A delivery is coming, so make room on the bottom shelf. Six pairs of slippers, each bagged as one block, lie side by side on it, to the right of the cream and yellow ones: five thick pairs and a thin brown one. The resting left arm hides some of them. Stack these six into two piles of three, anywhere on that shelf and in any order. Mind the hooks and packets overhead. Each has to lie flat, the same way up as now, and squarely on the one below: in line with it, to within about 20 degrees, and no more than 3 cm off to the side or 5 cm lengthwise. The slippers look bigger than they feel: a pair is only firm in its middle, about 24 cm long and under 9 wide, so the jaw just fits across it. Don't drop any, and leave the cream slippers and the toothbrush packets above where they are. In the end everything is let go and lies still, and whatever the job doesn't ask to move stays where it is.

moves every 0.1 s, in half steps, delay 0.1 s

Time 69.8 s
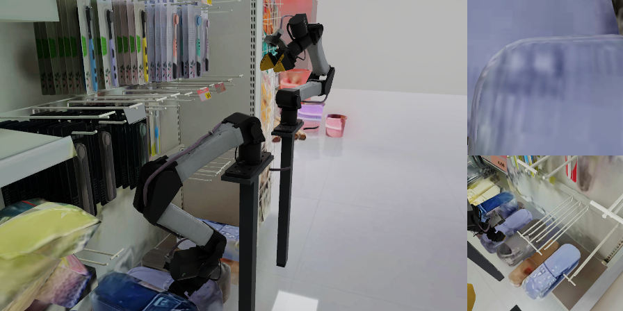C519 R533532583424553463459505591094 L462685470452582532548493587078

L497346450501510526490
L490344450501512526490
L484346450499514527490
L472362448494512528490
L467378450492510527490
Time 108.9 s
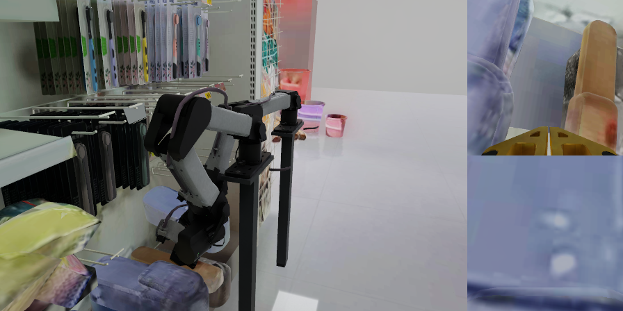C519 R464652525444559559553470580079 L460646456438567540521465591000

R499504521505502504490 L514544550530484494500
R500504519505502504490 L513548547527486495500
R501504520506502502490 L510554544524486498500
R500504519506502502490 L515572552525488494500
R500504517 L518576557525490494500
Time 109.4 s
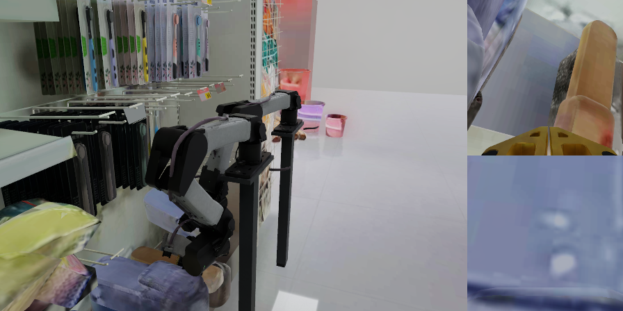C519 R464652526444558559553471579079 L461658462435563542511454588000

R501506515 L510552542518494496500
R502506511 L511554536514494497500
R504506508 L508564531511496498500
R504508506 L511552529510498497500
R505508504 L513550530510498497500
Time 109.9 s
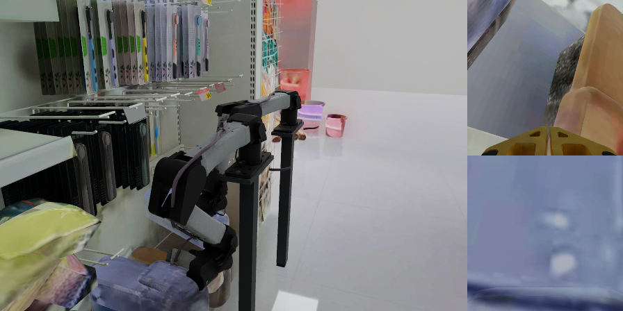C519 R463652528444557560554470578079 L463671467434561544507447585000

R504506501 L509554522507500498500
R502506501 L509560522507500498500
R502506501 L513558528507500498500
R502506501 L516536533508502496500
L518518538508502494500
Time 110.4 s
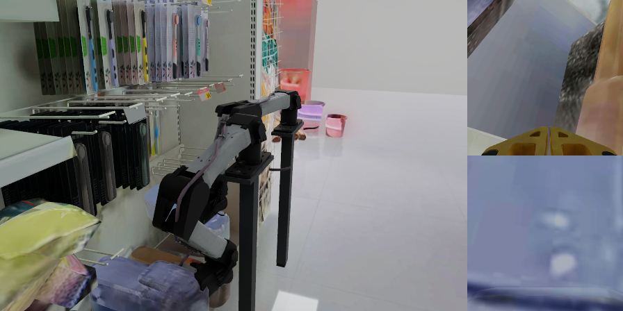C519 R464652528444556561554469578079 L463682468433561543507447585000

L519506543508504494500
R499498497 L521506548508506494500
R497498497 L526504552506506494500
R499498497 L527504554507506492500
R499498497 L530502558510506491500
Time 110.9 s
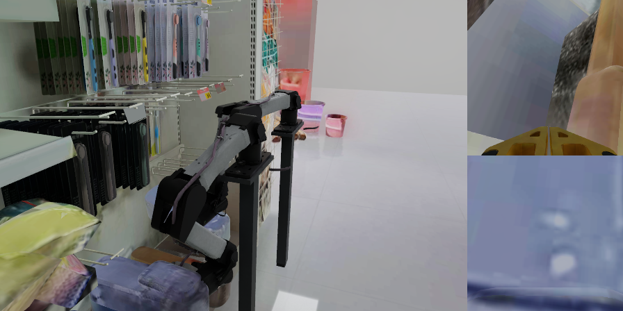C519 R464653529444556561554469578079 L463683472435561546510447584000

L535502562510506489500
R499498497 L533502550508504488500
L534502548508504488500
L536504547508504488500
L538504550508504488500
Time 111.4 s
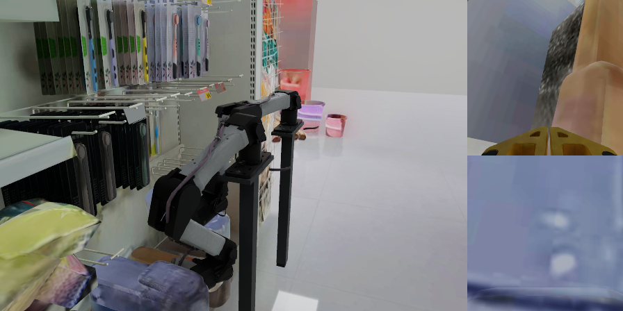C519 R464653529444556561554469578079 L464683477437560549513446583000

L539504550507504487500
L541504553507504486500
L541504551507504486500
L541506546507502486500
L538506537507500486500
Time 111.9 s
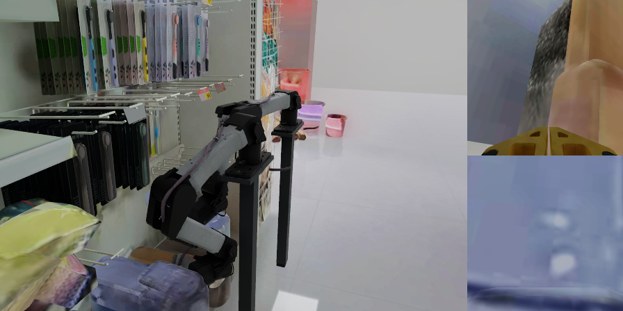C519 R464653529444556561554469578079 L464683481439560552516445582000

L535506532507500487500
L534504529505500487500
L534504529504500489500
L534504529504500489500
L530504523503500491500
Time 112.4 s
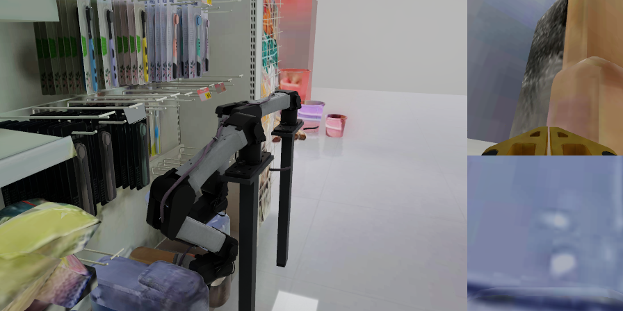C519 R464653529444556561554469578079 L466683482441561552514444581000

L518504515502500494500
L503502503
hold
hold
hold
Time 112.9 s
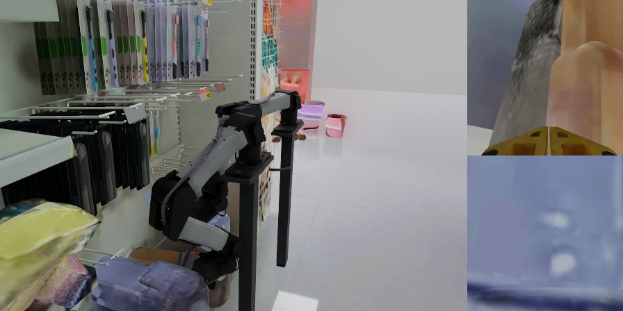C519 R464653529444556561554469578079 L469683485443563553512442581000

hold
L493498485499498502500
L486498474499496504500
L476498453497492508500
L463496432493488513500
L450496414489488517500
L443494403486488521500
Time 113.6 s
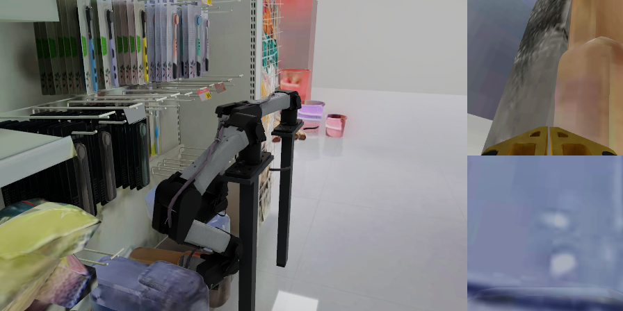C519 R464653529444556561554469578079 L471684483442563552506439579000

L448474413486492521500
L455456429489496517500
L465434449493498514500
L476424466496500511500
L481414470497500509500
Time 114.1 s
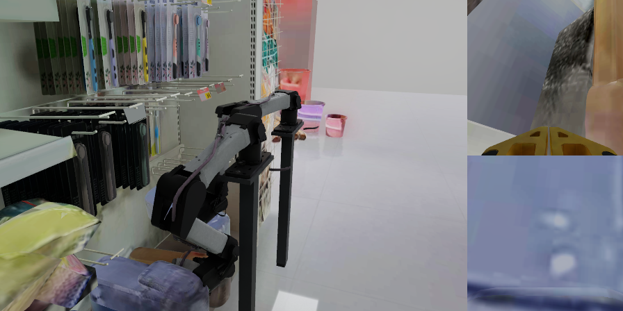C519 R464653529444557561554469578079 L465678473437562547505443582000

L477408462492500512500
L476432460492500512500
L474434453489502513500
L477428451487504512500
L479438458488504510500
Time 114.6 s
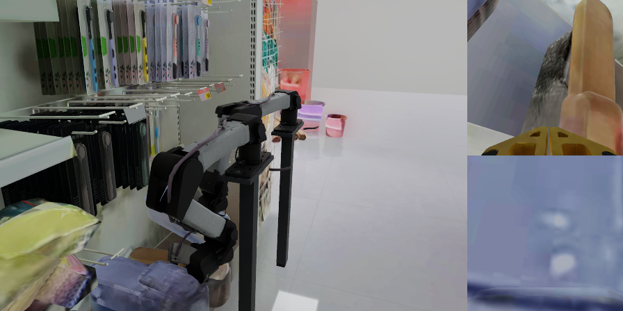C519 R464653529444557561554469578079 L464665470437562546506444583000

L475438451481508512500
L481434451481510510500
L480422442475514510500
L475420427466518513500
L479444439471514511500
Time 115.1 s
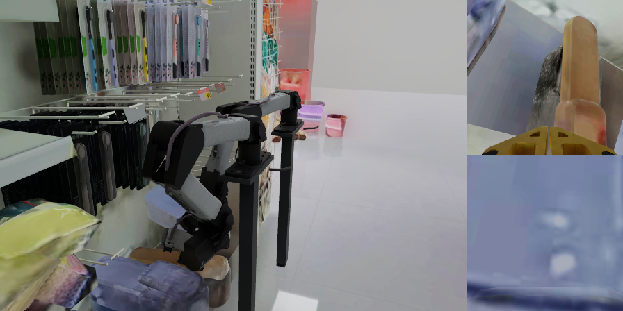C519 R464653529444557561554469578079 L462651464438564546513450586000

L480450438466518511500
L482448436465520509500
L482450438467518509500
L473452420460522511500
L477456417459524509500
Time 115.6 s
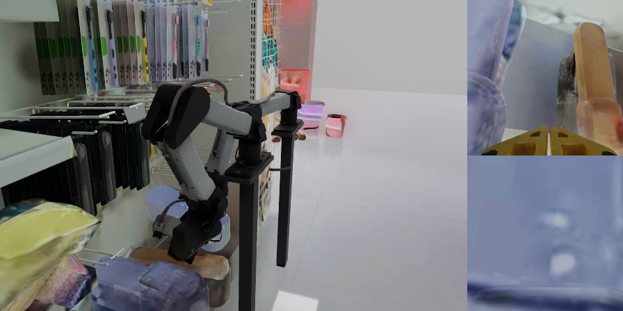C519 R464653529444557561554469578079 L459642456441568543524464590000

L478466424464520511500
R488482481501498504490 L469466408459522513540
R477466462501496509490 L468466399456524510540
R463450438497494514490 L464462394454526511540
R455444429496494518490 L464464394454524511540
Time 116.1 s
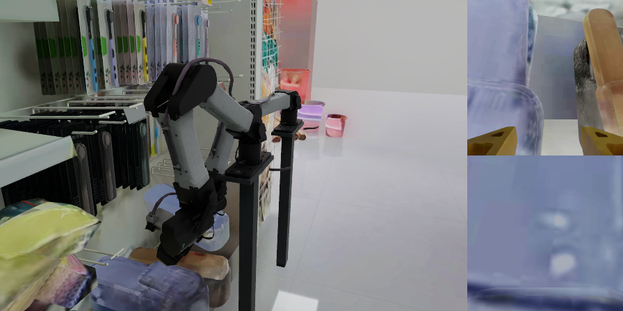C519 R462651526444557560554470578079 L457636447447575540538479590044

R459448426493492514490 L475474421467516509540
R464460423489488513490 L483480445476510506526
R479478439491488507490 L488482457485504507510
R490496443487486500490 L487482459487502506500
R493504436480484495490 L486480461489500507500
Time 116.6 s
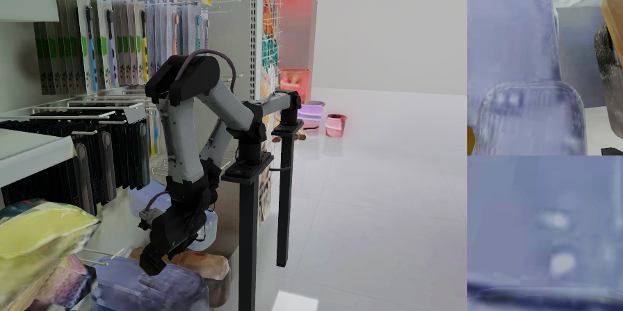C519 R453641514438557554553481582079 L455634441449578535547491588093

R500504428471482487490 L484480460489500507500
R511498423466478482490 L485482465489500507500
R518514438471480481490 L491490478494500504500
R519530452479482482490 L498496493
R523544470485486484490
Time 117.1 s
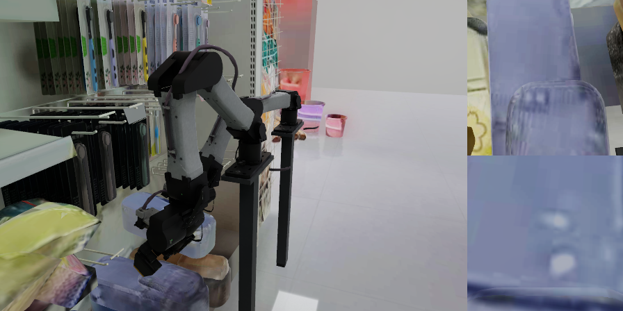C519 R452644504437569536546495589079 L453632436447578532547497588093

R524544481490490486490
R523546489496492488490
R519544494499494491490
R516548497500496494490
R516552497501496496490
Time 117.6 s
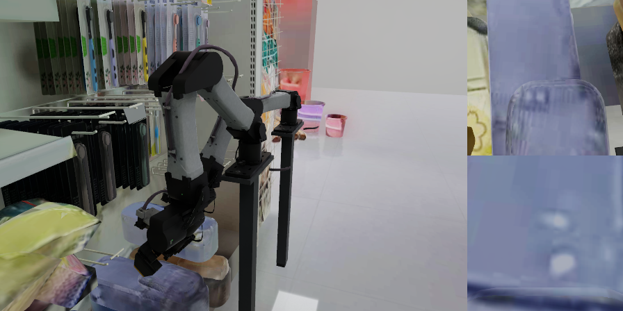C519 R453648501439574530542498591079 L453632436447578532547497588093

R517556500
R518556502502496494490
R515552499
R514548497
R512540496
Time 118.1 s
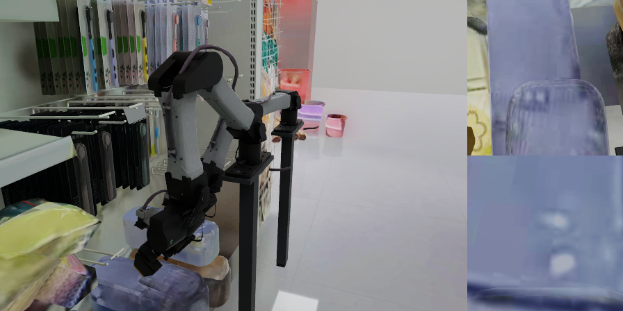C519 R454652502440574530542497591079 L453632436447578532547497588093

R513536498
R514534497
R514534497
R514532497
R515534499
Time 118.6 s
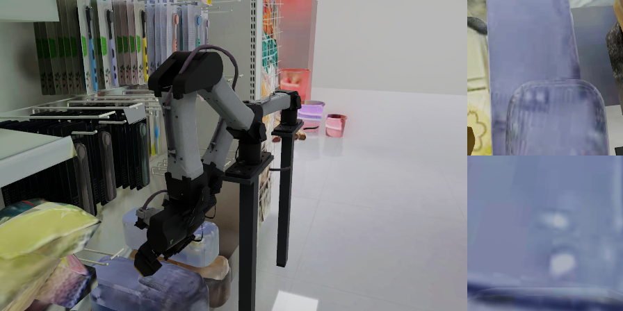C519 R454653502440574529541498591079 L453632436447578532547497588093

R516530502
R511520498
R505506493
R499496491
R496492494
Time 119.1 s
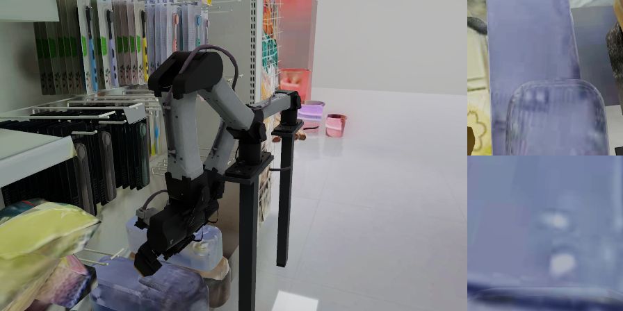C519 R456658502441575529540496591079 L453632436447578532547497588093

R497494497
R496494499
R496494499
R496494499
R496494499
R496494499
R496494499
R496496499
R496496499
R496494499
R496496499
R498496499
R498496499
R498496499
R498496499
R498496499
hold
R501504503
R504512506
R504520506
R507528509
R509528510
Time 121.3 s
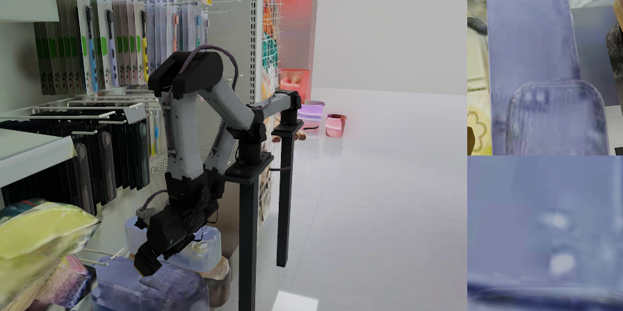C519 R455657501440575528540498592079 L453632436446578532547497588093

R510532514
R516536521506502496516
R517538523508502496516
R519538524508500496513
R527546527507500492500
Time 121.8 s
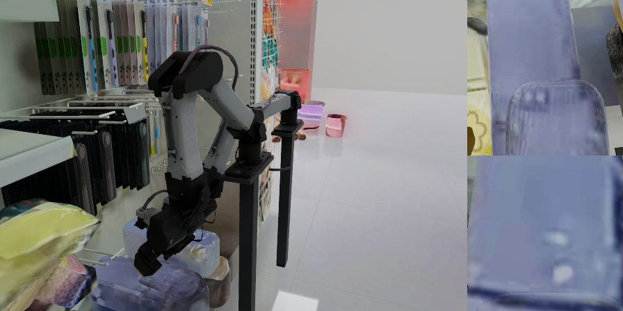C519 R453655499437573527541501591093 L453632436446578532547497588093

R530552528507500487500
R528546523506500489500
R513504505501498492500
R495464485495498496500
R495432483
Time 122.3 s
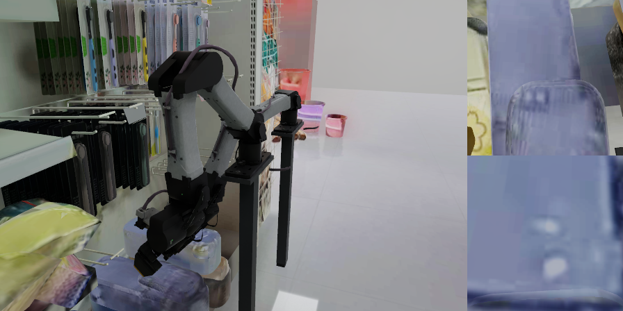C519 R455659502438573530541497591093 L453632436446578532547497588093

R490400480494500500500
R485398476493500502500
R484412473490500503500
R490434481493500502500
R496454488
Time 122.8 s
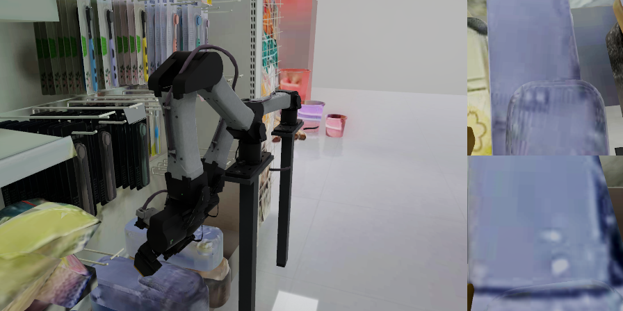C519 R456652503440574531541494591093 L453632436446578532547497588093

R492460487
R488456481493500502500
R487454478490500503500
R485454478490500503500
R485454476490500503500
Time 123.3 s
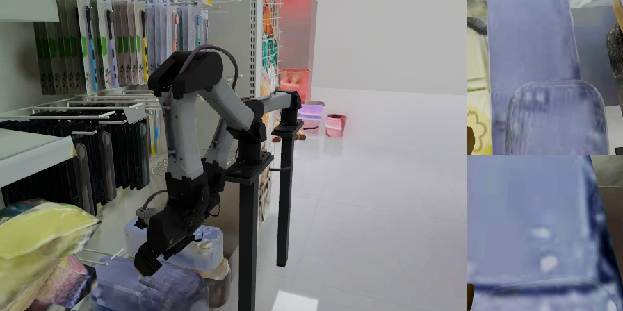C519 R457652505441574532540492591093 L453632436446578532547497588093

R485458476490500503500
R489470483493500502500
R496488492
R503504503
R504510506
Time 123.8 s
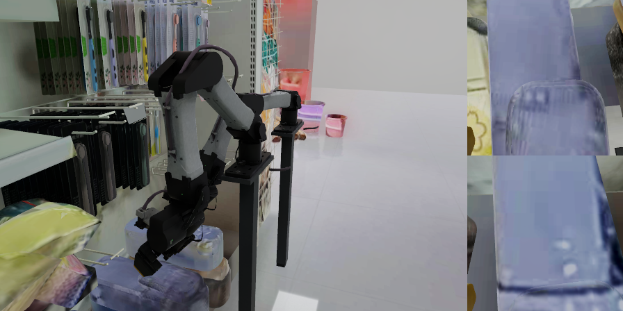C519 R455645501440575529540498591093 L453632436446578532547497588093

R504508506
R501504503
R501504504
R501504503
R501504503
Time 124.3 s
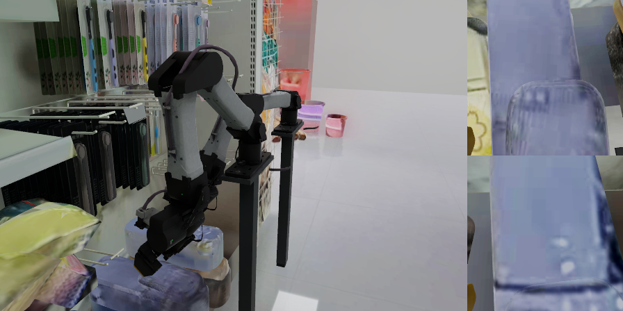C519 R455646501440575529540497591093 L453632436446578532547497588093

R501504503
R501504503
R501504503
R501504503
R501504503
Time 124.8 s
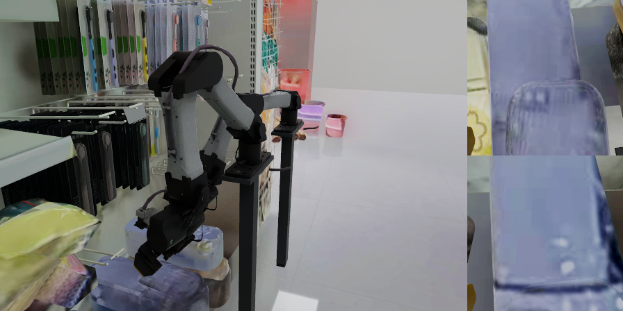C519 R455646501440575529540497591093 L453632436446578532547497588093

hold
hold
R501504503
R501504503
hold
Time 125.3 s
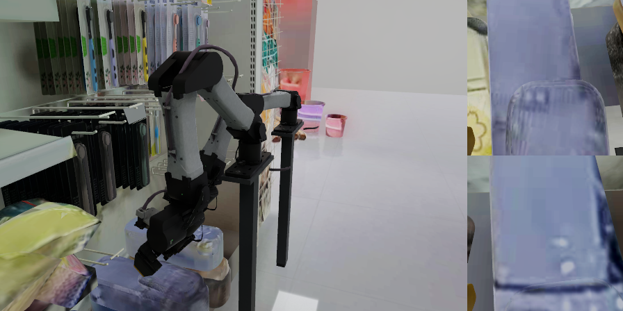C519 R455646501440575529540497591093 L453632436446578532547497588093

R501504503
done
